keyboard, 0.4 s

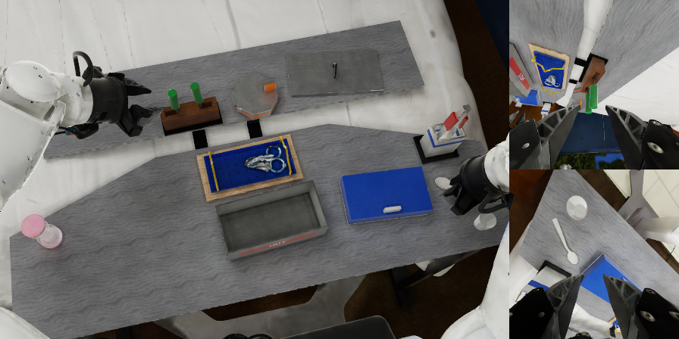R 364 905 318, -18 98 13, -65 -1 -76, 38. L -188 829 461, 57 70 43, -59 -1 80, 42. Camera 1143, 0 93 36, 100 0 0

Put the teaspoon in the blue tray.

R> d44 r2 w9 i1 q11 j1 x7 L> d1
